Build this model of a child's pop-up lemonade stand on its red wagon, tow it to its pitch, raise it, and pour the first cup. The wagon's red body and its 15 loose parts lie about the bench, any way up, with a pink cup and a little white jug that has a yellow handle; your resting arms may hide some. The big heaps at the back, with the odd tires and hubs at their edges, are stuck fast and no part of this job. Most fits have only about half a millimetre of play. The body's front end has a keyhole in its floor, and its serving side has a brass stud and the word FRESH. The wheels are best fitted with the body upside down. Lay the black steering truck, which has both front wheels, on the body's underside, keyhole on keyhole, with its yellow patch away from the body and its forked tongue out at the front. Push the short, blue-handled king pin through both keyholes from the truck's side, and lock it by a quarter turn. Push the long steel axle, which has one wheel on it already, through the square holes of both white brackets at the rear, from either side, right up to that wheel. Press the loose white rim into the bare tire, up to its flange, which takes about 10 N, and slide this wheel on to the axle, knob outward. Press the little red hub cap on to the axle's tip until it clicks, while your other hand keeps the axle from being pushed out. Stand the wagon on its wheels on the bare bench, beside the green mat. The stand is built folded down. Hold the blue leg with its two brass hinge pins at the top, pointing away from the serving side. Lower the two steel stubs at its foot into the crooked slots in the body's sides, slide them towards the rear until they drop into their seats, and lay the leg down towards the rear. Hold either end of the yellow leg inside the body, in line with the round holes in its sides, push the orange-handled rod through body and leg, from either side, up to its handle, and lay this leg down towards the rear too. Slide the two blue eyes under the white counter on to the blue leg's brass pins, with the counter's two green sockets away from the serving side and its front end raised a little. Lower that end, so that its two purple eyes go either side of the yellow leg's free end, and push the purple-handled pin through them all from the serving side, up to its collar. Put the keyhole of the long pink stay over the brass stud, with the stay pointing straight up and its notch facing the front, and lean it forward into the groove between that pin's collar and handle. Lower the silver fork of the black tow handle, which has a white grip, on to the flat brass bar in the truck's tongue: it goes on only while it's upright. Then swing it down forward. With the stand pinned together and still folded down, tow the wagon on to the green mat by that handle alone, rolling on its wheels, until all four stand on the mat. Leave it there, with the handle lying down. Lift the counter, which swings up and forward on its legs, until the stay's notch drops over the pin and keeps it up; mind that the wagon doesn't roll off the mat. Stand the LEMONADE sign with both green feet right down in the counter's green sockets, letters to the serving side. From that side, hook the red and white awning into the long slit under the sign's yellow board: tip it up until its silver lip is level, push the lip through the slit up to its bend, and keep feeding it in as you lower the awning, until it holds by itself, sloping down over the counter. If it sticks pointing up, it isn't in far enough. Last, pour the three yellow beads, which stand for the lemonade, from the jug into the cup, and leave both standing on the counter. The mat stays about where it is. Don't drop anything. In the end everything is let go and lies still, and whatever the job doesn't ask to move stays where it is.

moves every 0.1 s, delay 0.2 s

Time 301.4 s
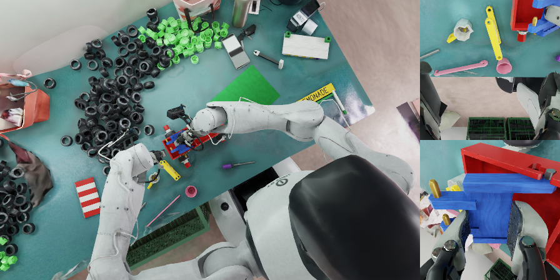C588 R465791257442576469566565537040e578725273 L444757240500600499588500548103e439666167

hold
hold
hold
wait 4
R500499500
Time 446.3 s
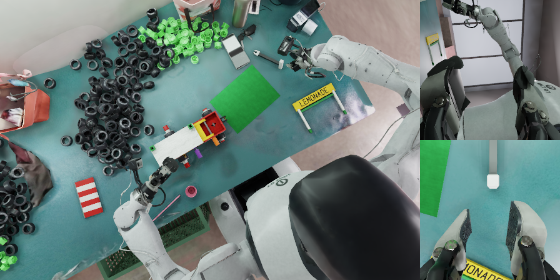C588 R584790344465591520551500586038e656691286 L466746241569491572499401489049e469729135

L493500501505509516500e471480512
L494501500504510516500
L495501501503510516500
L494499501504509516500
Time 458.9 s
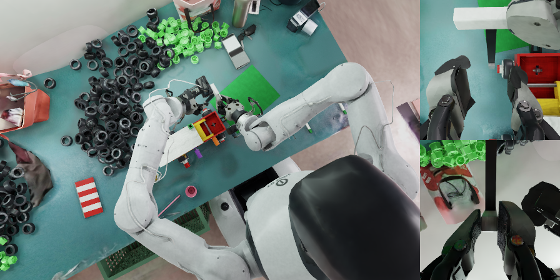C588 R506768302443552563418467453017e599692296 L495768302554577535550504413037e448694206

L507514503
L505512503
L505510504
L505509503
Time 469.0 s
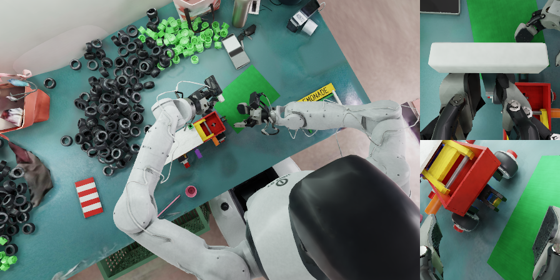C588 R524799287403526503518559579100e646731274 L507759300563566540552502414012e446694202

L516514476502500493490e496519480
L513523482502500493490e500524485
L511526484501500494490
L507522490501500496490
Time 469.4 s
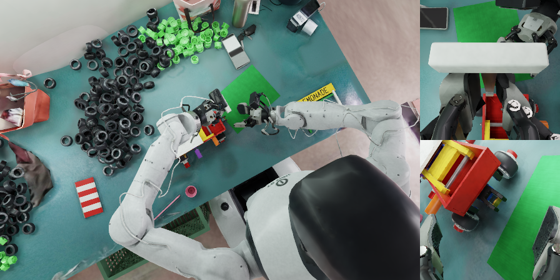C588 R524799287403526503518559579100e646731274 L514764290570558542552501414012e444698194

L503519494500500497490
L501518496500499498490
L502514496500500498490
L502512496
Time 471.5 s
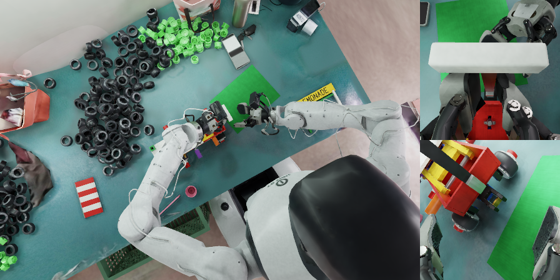C588 R524799287403526503518559579100e646731274 L517778287575551543551498414012e447707193

L501507500
L500506501
L500504500
hold
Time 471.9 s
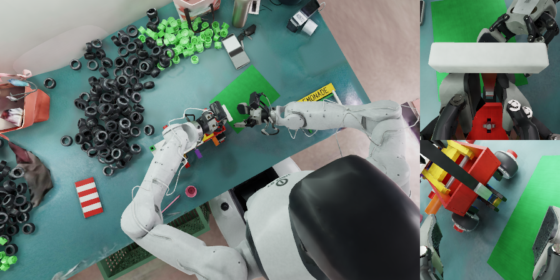C588 R524799287403526503518559579100e646731274 L518781287575551542550497413012e448709194

hold
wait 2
L499498501500501498490
L499497502
L499499502
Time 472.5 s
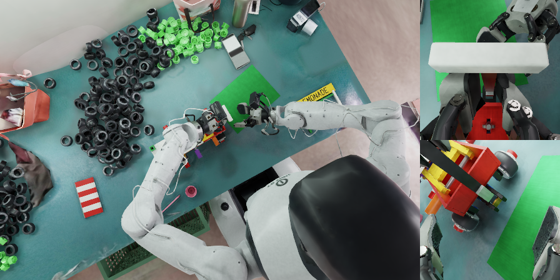C588 R524799287403526503518559579100e646731274 L518781287576549541549496413012e448709195

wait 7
L500502499
L501503499501500499490
L501504499
L501506499
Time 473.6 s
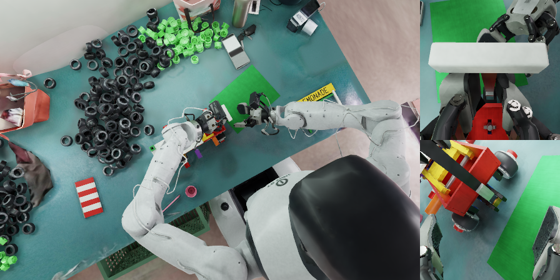C588 R524799287403526503518559579100e646731274 L518781287577549541549497413012e449710195

L500505499
L501505499
L501506499
L501506499
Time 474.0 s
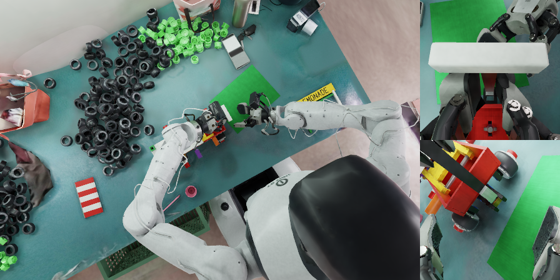C588 R524799287403526503518559579100e646731274 L517782287577548542549497413012e449710195

L500506499
L499506498
L499507498
L500506499
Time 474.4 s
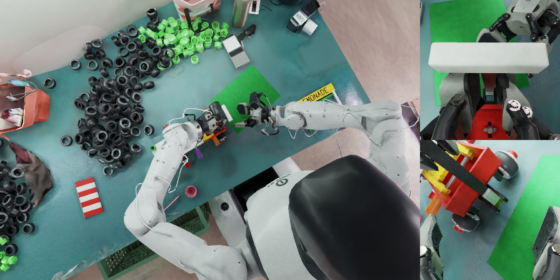C588 R524799287403526503518559579100e646731274 L518783287577548542549497413012e450711196

L501506499
L500506499
L500506499
L500506498
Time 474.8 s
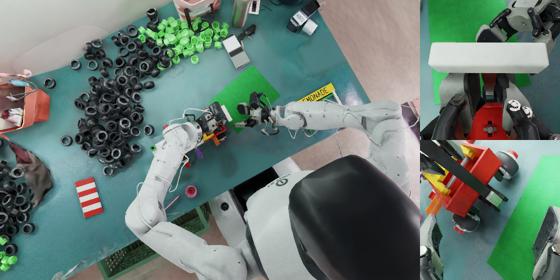C588 R524799287403526503518559579100e646731274 L518785287577548542549497413012e450712196

L500506498
L500506499
L500506499
L499505498
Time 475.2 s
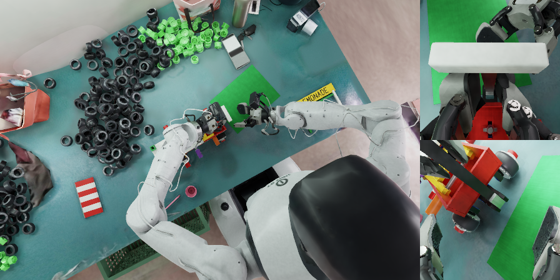C588 R524799287403526503518559579100e646731274 L518786287577548542549497413012e451713197

L499505498
L499504498
L499504498
L499504498
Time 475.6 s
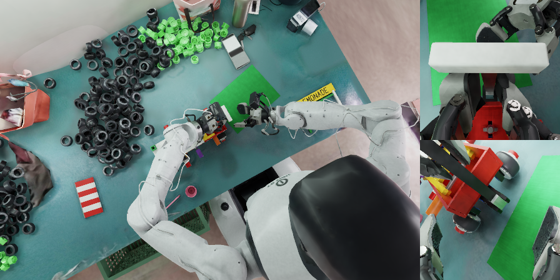C588 R524799287403526503518559579100e646731274 L518787287577547542549497413012e451713197

L499504498
L499504498
L499503498
L500500500
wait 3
L501497501
L501497501
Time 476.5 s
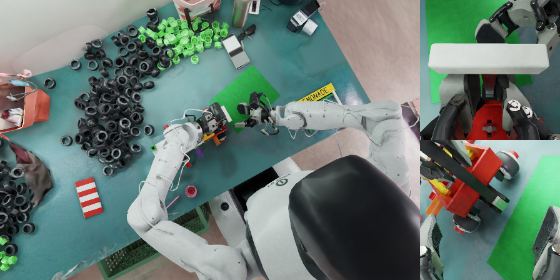C588 R524799287403526503518559579100e647730274 L518788287577549542549496413012e451713197

L501498501
L501498501
R514495501500499500500 L501498501
R529490502501498499500
R528493504
R527487509503493494500
R531480514505488491500
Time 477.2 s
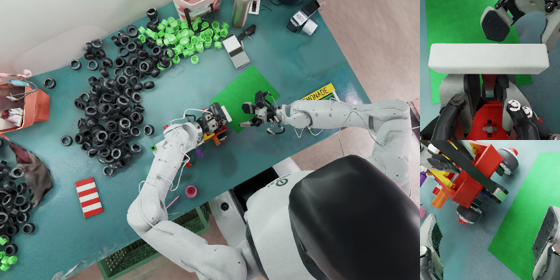C588 R532796287404526502517558579100e652725274 L518787287577548541549497413012e451713197

R529476523508489490500
R524479519508489489500
R521480517508489489500
R521481518508490489500
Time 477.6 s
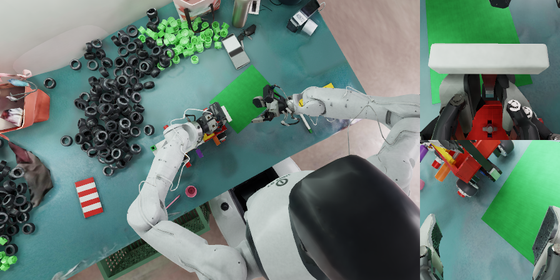C588 R544790291410542486510550586100e659715276 L518787287577548541549497413012e451713197

R520481517508491488500
R520481517508491487500
R520480516508492487500
R520480517509493487500
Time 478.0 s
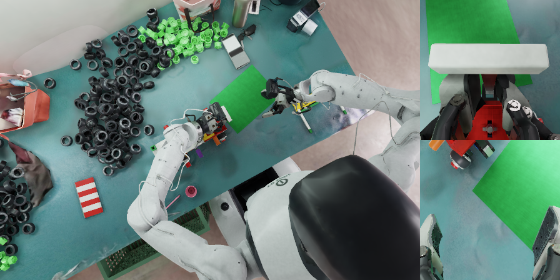C588 R553784296423560479505539592100e663707277 L518787287577548541549497413012e451713197

R521480516509493487500
R521479517508494486500
R521479517508495486500e502494500
R520479517509495486500e501496501
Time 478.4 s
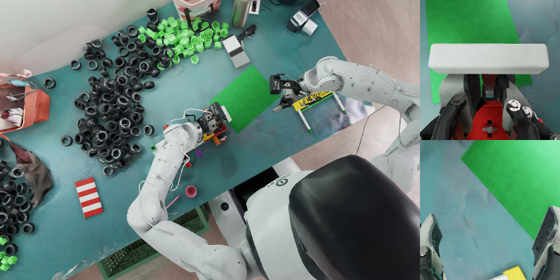C588 R563778301441578479502528596100e665701278 L518787287577548541549497413012e451713197

R522481515508496485500
R522480515507497485500
R521479516508498485500
R522479516508498485500
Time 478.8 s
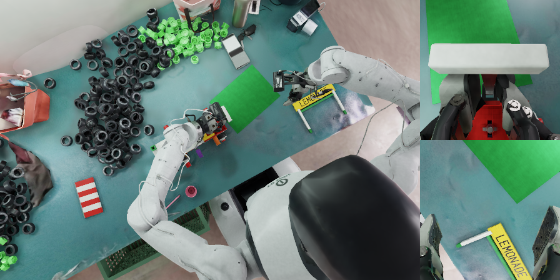C588 R574771307462591485501517599100e664699279 L518787287577548542549497413012e451713197

R523478517508499485500
R525477518507500485500
R530473521507500485500
R535470523507500485500
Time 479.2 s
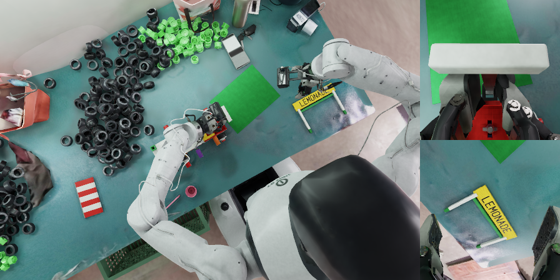C588 R585763314486599494502506600100e663695281 L518787287577548542549497413012e451713197

R522479516504501492500
R510488510503501497500e501485500
R503496504
hold
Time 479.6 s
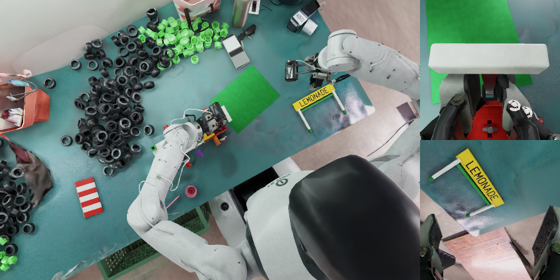C588 R594755319498600500503500600100e662687282 L518787287577548542549497413012e451713197

hold
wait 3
L503501501499500504506
L506501502497499508500
L507500503496500510500
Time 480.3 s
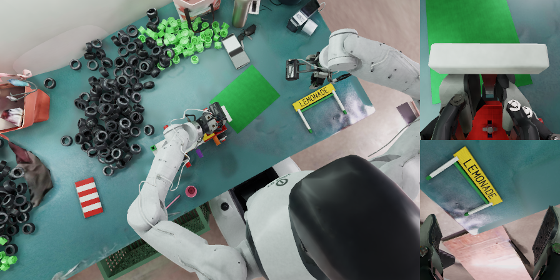C588 R594755319499600500503500600100e662687282 L518788287576550541549497413012e451712197

L507500502496500510500
L509501504495500511500
L510502505494500513500
L511502505494501513500
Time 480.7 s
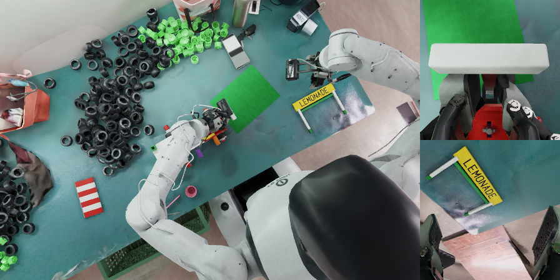C588 R594755320499600500503500600100e662687282 L521788289567564538551498414013e451710201

L511503505494501512500
L510505506494501511500
L510505506494501510500
L509507506495500510500e515503517
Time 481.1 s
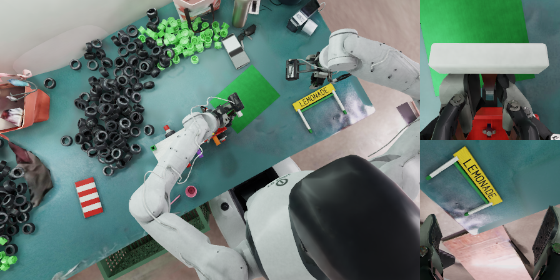C588 R594755320499600500503500600100e662687282 L526790291554578531550499414013e455708208

L509508505495500509500e515505515
L508508505496500507500
L507509505496500507500
L507510504496500507500
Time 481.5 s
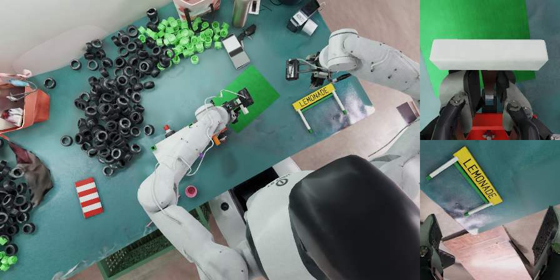C588 R594755320499600500503500600100e662687282 L529793293544587525550500414013e461708215

L507510504497500506500
L506511504497500505500
L504514502497500505500
L500517500497500506500
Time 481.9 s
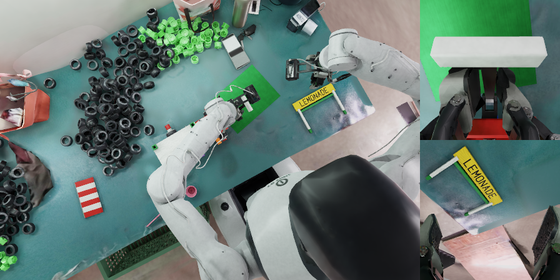C588 R594755320499600500503500600100e662687282 L534795296537590521550500413013e468709221

L500518500497499505500
L500518499497499504500
L499518499498500504500
L498519498498500504500
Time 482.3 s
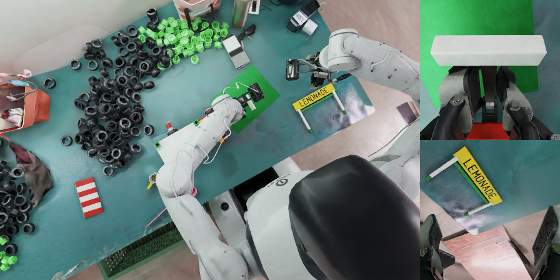C588 R594755320499600500503500600100e662687282 L536800297533593519550500414013e473710224

L497519498498499504500
L496519498498499503500
L495519497498500503500
L494519496498500503500
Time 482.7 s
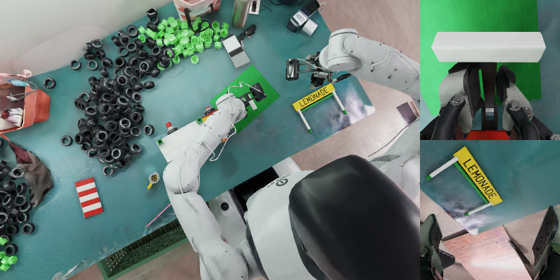C588 R594755320499600500503500600100e662687282 L537805298530594518550500414013e478712226

L493517496498500503500
L492516495498500503500
L491515495e503509496
L490515494e502509496
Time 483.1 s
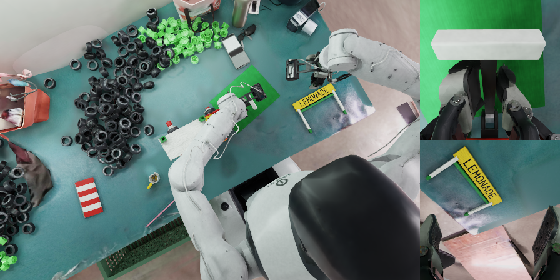C588 R594755320499600500503500600100e662687282 L538808298529594517550500413013e481714227

L490515494498499502500
L490514495498499503500
L490512494498499503500
L490510494499499503500
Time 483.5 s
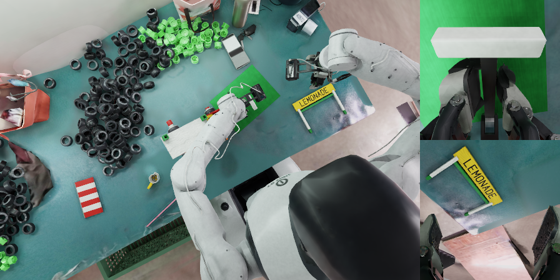C588 R594755320499600500503500600100e662687282 L538811298529594517550500413013e482716226

L490509494
L490509494
L490509494498500502500
L490509494498500502500
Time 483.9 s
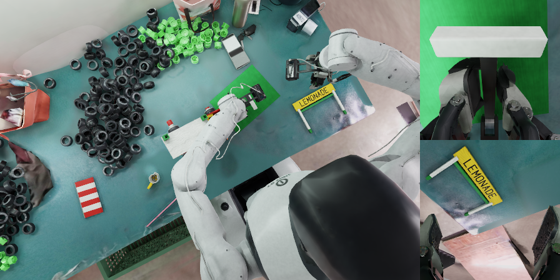C588 R594755320499600500503500600100e662687282 L538811298529594517550501414013e482716226

L490509494498500503500
L490508494498499503500
L490508494498499503500
L490508494498500502500
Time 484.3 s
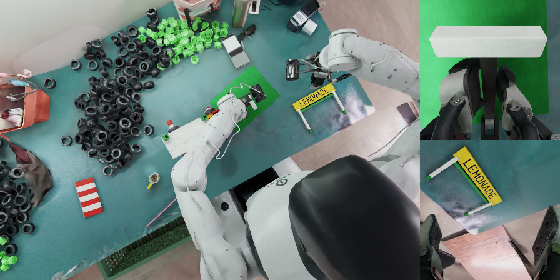C588 R594755320499600500503500600100e662687282 L538811298529594517550500413013e483716226

L491508494
L491508495
L491508495499499503514
L491508495499499503514
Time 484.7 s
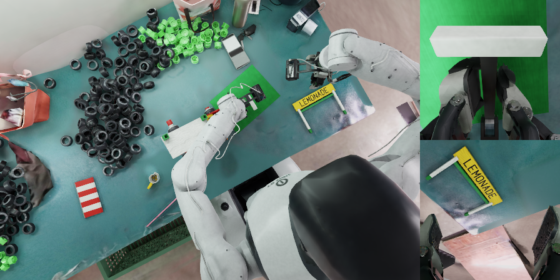C588 R594755320499600500503500600100e662687282 L538811298529594516550500413013e482716226

L494505496499500501510
L499502499
L499502499
hold
